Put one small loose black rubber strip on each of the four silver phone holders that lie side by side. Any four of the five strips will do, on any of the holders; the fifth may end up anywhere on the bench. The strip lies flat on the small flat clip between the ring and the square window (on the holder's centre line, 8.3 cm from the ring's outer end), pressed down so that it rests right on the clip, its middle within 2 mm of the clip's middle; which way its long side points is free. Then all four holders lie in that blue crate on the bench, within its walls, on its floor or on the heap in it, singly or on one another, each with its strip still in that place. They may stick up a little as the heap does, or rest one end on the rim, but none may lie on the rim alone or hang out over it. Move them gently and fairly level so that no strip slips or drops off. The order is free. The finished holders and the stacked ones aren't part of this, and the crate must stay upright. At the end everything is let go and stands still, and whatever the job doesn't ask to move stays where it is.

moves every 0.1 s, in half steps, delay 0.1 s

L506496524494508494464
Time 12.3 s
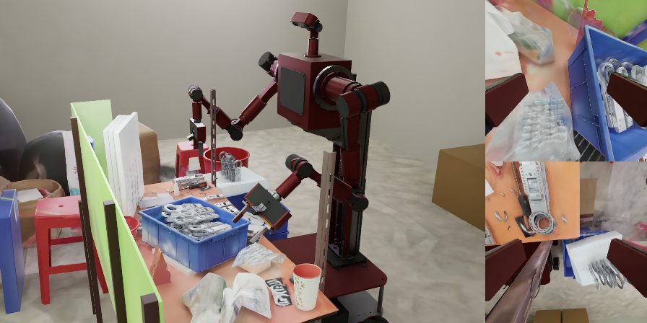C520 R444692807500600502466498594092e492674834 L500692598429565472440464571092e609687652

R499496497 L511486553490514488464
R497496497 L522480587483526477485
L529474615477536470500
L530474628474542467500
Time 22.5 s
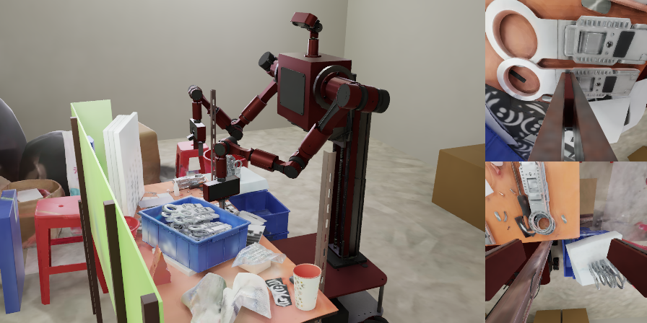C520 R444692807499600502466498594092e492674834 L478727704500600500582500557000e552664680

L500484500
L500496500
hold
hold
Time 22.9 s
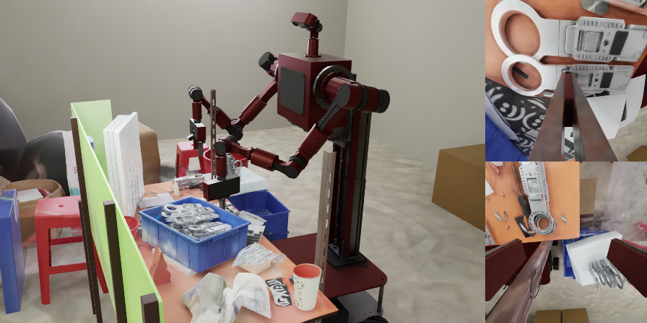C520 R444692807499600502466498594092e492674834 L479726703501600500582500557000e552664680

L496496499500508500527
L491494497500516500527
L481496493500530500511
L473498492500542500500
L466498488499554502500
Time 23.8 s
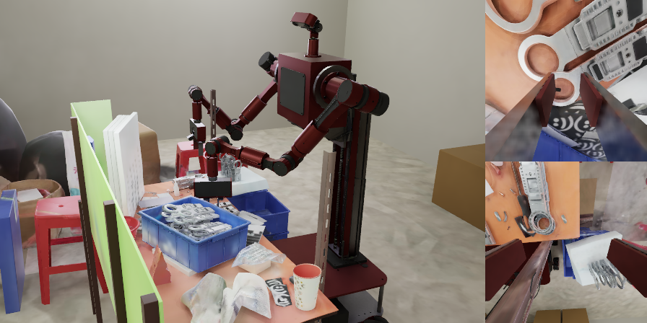C520 R444692807499600502466498594092e492674834 L468726700501600500600499491028e540657670

L468504488499548502500
L477506492498534499500
L485504495498520499500
L492506497500510500500
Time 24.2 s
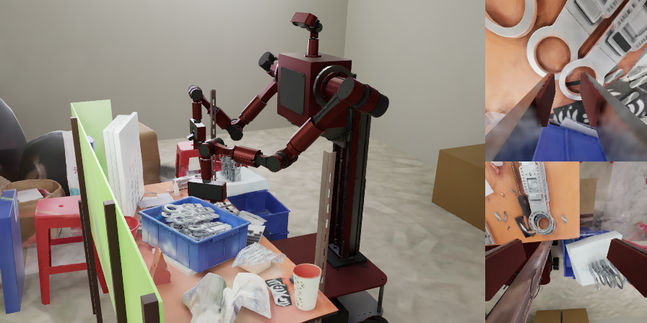C520 R444692807499600502466498594092e492674834 L463727698501600499594499465028e534653667

L498510499
L500512500
L499510502
L500506500
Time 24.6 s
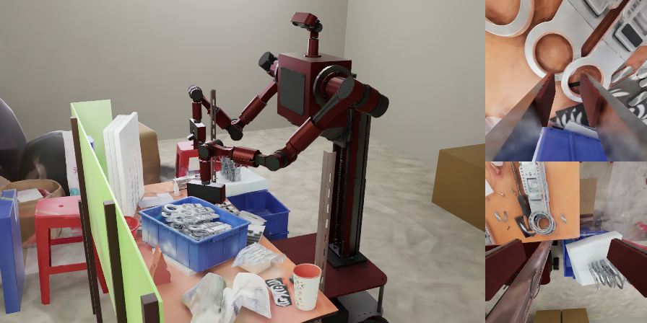C520 R444692807499600502466498594092e492674834 L463729698501600499593499464028e534653667

L500504500
hold
hold
hold
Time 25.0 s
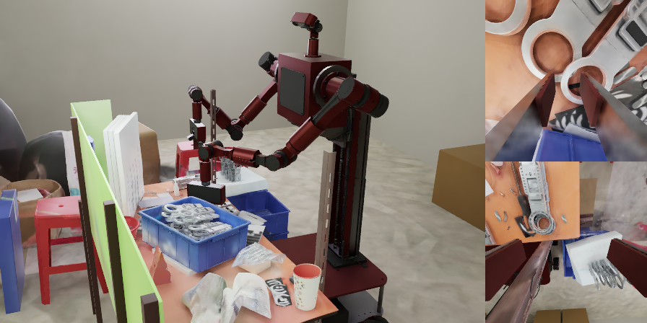C520 R444692807499600502466498594092e492674834 L463730698501600499593499464028e534653666

hold
L500500500500500500491
L500498500500500500491
L500498500500500500485
L500498500500500500486
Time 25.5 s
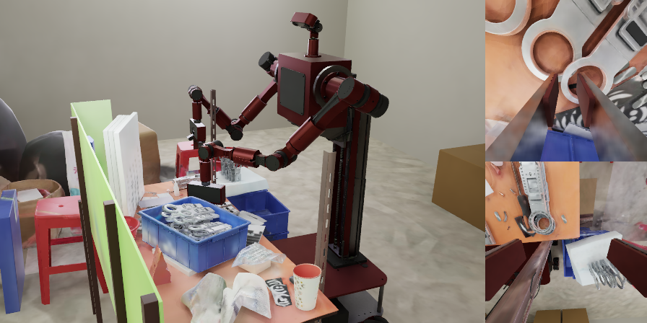C520 R444692807499600502466498594092e492674834 L463730698501600499593499464016e534653666

L500474500500498500491
L502450501500498500495
L510428491499496502495
L518416481497492503495
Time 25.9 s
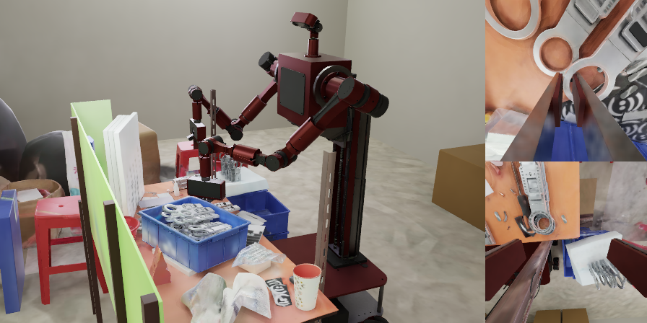C520 R444692807499600502466498594092e492674834 L463722698500600500593500464011e534653666

L525396466495486502490
L530382451495482502490
L523386430494482504490
L517396412494482504490
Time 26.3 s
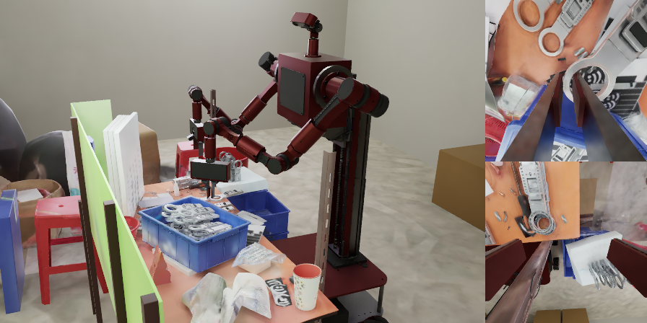C520 R444692807499600502466498594092e492674834 L468700690499600496596500474011e535655663

L503416391496482505490
L493434376496484505490
L482460366495486502490
L475478363497488503490
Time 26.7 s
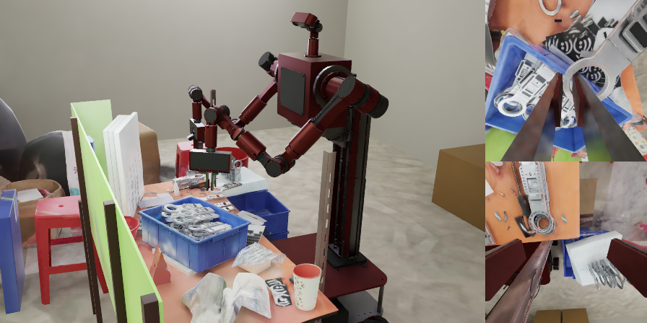C520 R444692807499600502466498594092e492674834 L467683663496600492599503488011e532653651

L472490360497488503490
L470496359497490503490
L468496363497490503490
L470496366497490503490
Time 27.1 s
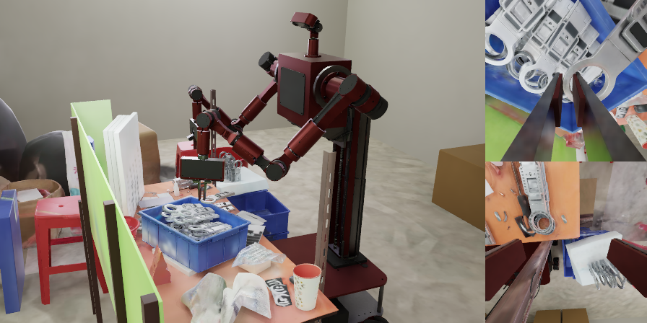C520 R444692807499600502466498594092e492674834 L462682637495599490600504494011e531651636

L476496400499492502490e497476431
L485498429e499480449
L493498466
L499498491
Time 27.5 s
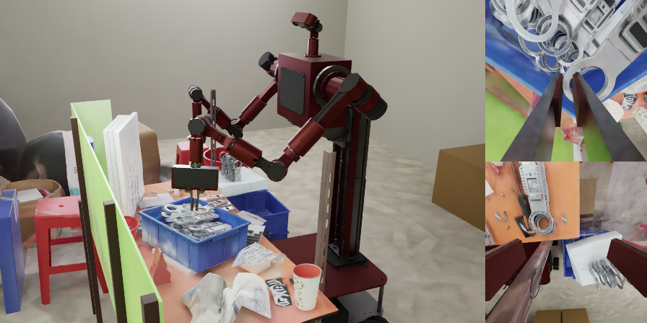C520 R444692807499600502466498594092e492674834 L458682618495599489600505498011e530647624

hold
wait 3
L500520500494498504490
L502542501491498507490
L505562504488498509490
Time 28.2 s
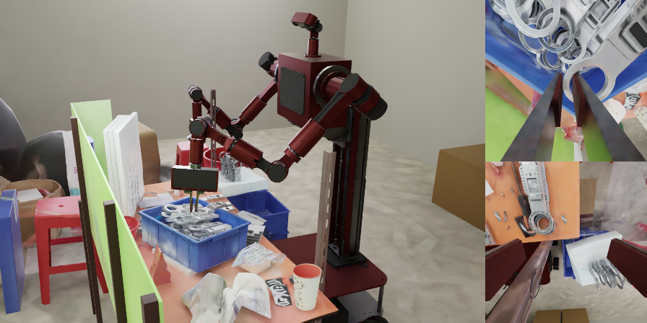C520 R444692807499600502466498594092e492674834 L458685619492599486600508498011e533649623

L503570503488496510490
L504554501492498505490
L504534501
L500516500
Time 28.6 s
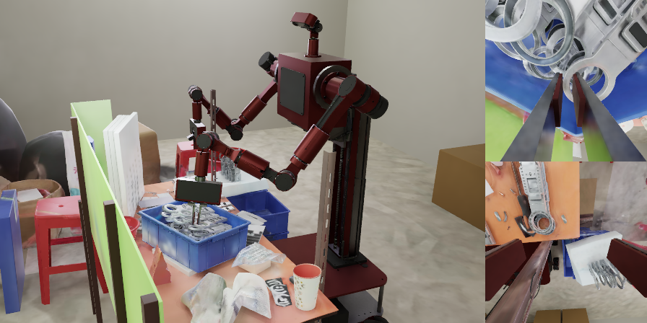C520 R444692807499600502466498594092e492674834 L458696619487597480599513499011e538656625

L500510500
L501506498
hold
hold
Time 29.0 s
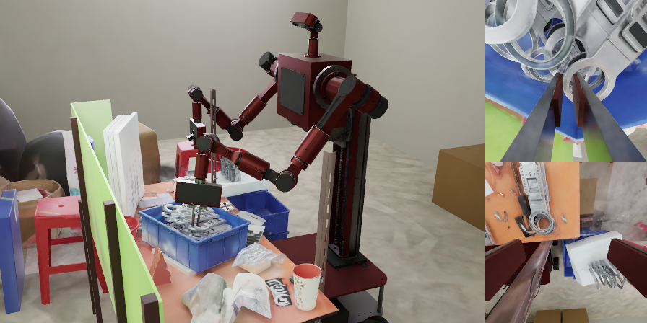C520 R444692807499600502466498594092e492674834 L458697619488597480599512499011e538657625

hold
hold
L499494502499498502514
L501490503499498502513
L503468503505500498505
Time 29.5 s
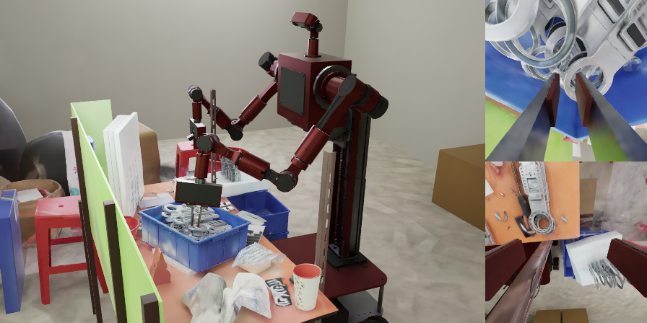C520 R444692807499600502466498594092e492674834 L458697619487597479599513500021e538656625

L503450503511502493500
L523450525512508491500
L545458546510514491500
L569480569505522491500
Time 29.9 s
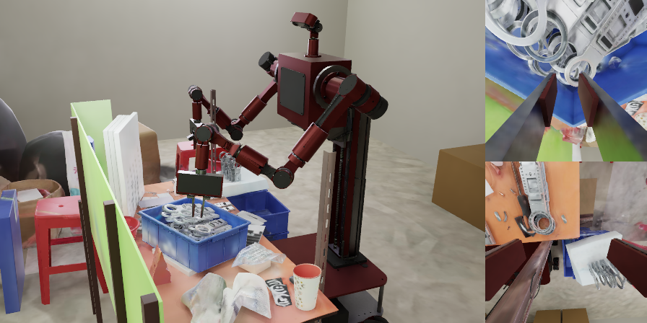C520 R444692807499600502466498594092e492674834 L462688622491599486600509498024e536655625

L584496585502528494500
L592506593502532494500
L594504593500532494500
L595510591500536494500
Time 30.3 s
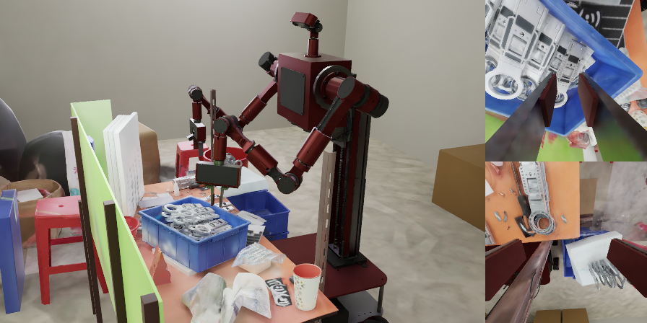C520 R444692807499600502466498594092e492674834 L479686640493599489597504477024e542662632

L593518591503542492500
L591540584503556491500e549538501
L589556579502570490500e553536483
L570576553503582491500
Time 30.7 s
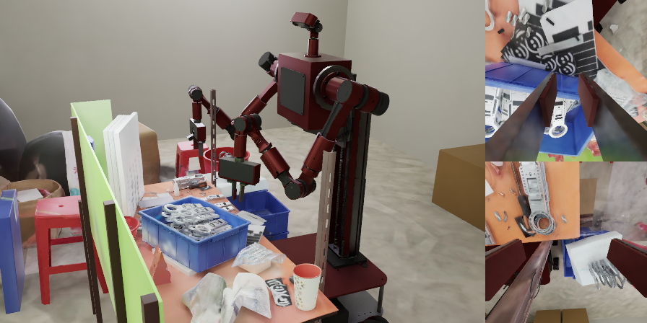C520 R444692807499600502466498594092e492674834 L500693660496600493578498438024e552670634

L551592535506588489500
L530598511503578491500
L515596499505568493500e542512454
L508588495503542497500e544518484
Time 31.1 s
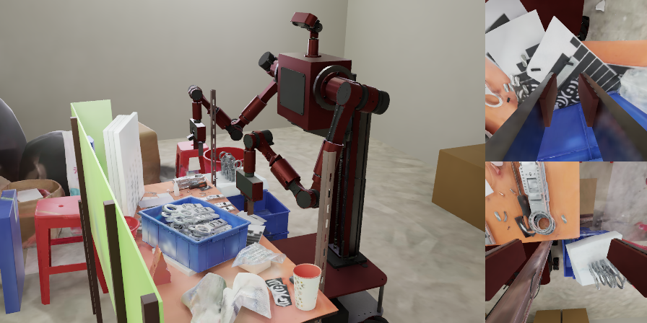C520 R444692807499600502466498594092e492674834 L507713664500600498528499404024e561674624

L505580498501516498500
L503552497
L503526499e522516521
L500510500e516514525
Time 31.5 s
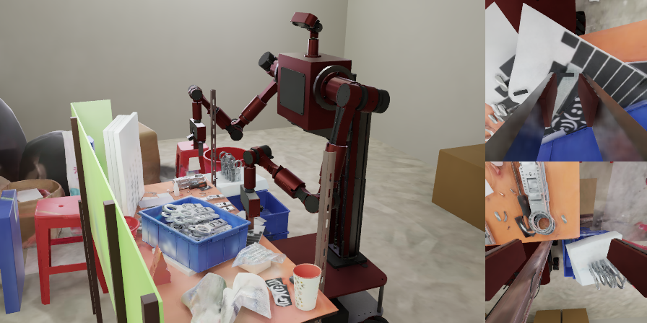C520 R444692807499600502466498594092e492674834 L507724664500600499521499402024e567677623

L501504503
hold
hold
hold
L503512497502502501508
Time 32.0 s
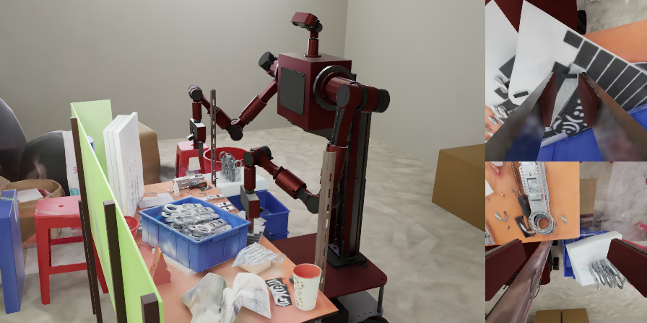C520 R444692807499600502466498594092e492674834 L508725665500600499521499402024e569678625

L504524495502502501508
L503522497
L501514498e516512527
L500508500e516514531
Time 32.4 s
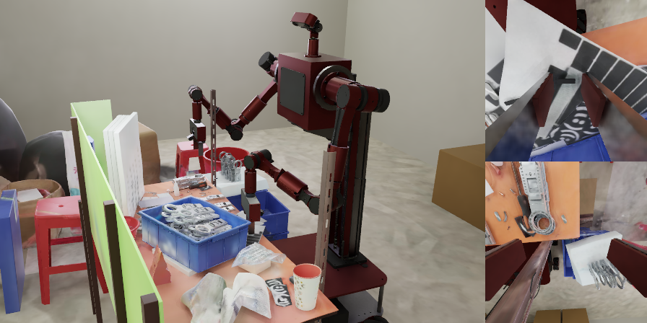C520 R444692807499600502466498594092e492674834 L508728663500600500520500402031e571679625

L501508504
L499506502
L500506500
Le507506515
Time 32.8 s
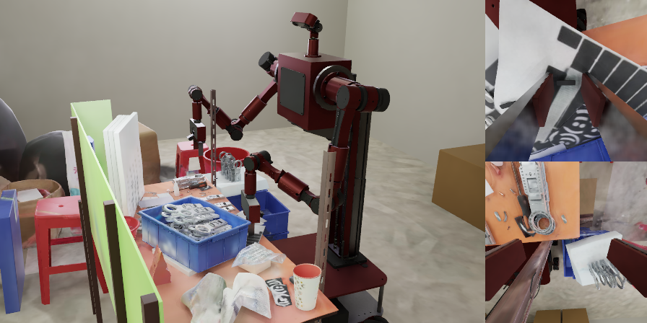C520 R444692807499600502466498594092e492674834 L508729664500600500520500402031e573680628

Le505504515
L500500500500500500500
L500500500
hold
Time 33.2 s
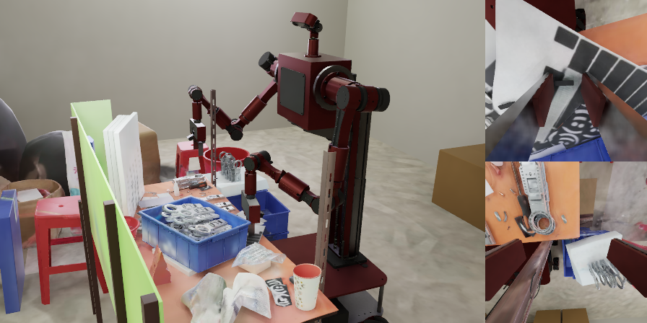C520 R444692807499600502466498594092e492674834 L508729663500600500519500402031e574681629

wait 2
L500500500500500500494
L500500500500500500494
L500500500500500500488
L500500500500500500488
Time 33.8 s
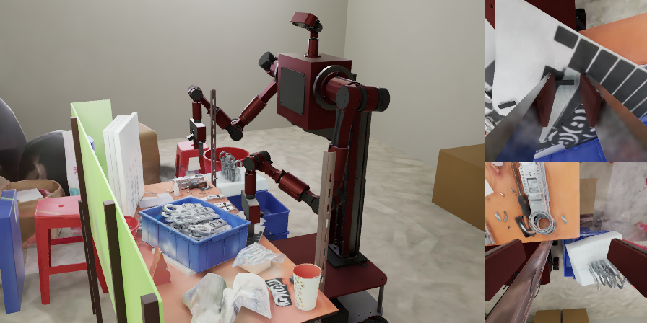C520 R444692807499600502466498594092e492674834 L508729663500600500519500402021e574681629

L500500500500500500489
L500500500500500500489
L500500500500500500490
L500500500500500500494
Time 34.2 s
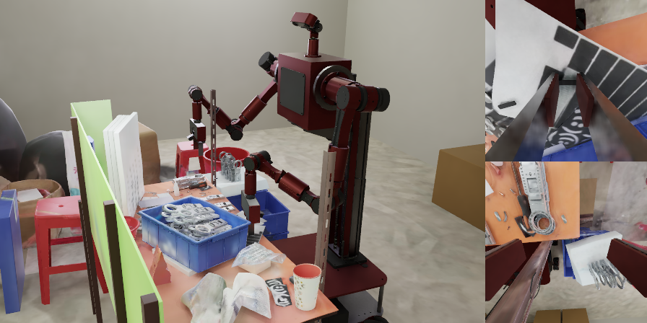C520 R444692807499600502466498594092e492674834 L508729663500600500519500402019e574681629

L500500500500500500494
L499476502500500500494
L499452504500500500504
L476460532500494500500
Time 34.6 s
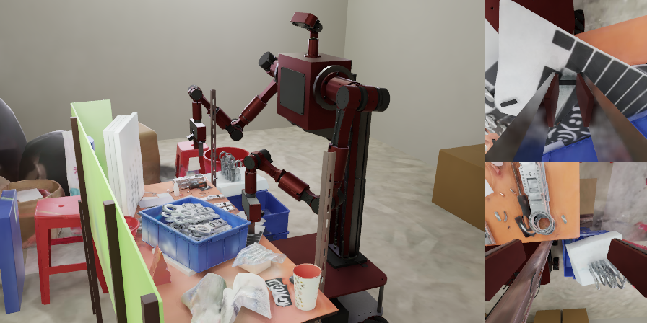C520 R444692807499600502466498594092e492674834 L509726663500600499519499402020e572680631

L455476560502488501500
L435486591504482501500
L425492607504478501500e439474605
L420492616504478501500e437464609
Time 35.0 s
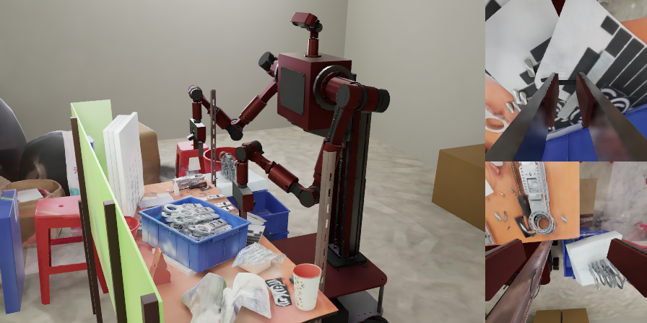C520 R444692807499600502466498594092e492674834 L497722680501600501531500405020e561676645

L420492616504478499500
L419490613504478499500
L421490612504478499500
L435490591502482501500
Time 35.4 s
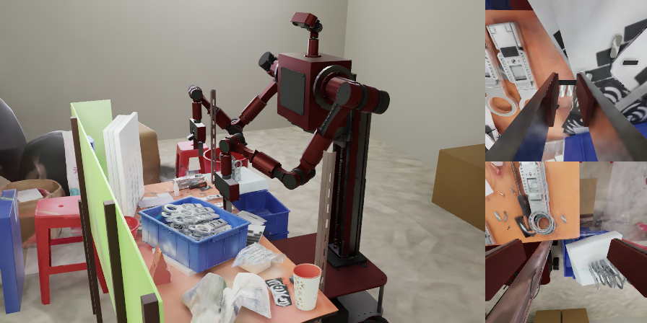C520 R444692807499600502466498594092e492674834 L482722701501600503545502411020e549668663

L448492573502486501500
L473502539502494501500
L492510510
L500508500
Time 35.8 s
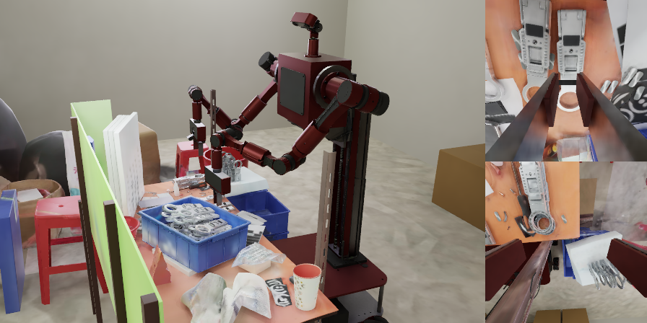C520 R444692807499600502466498594092e492674834 L474721713500600505552504415020e542659673

hold
hold
hold
L497506497
L496512494500498500500
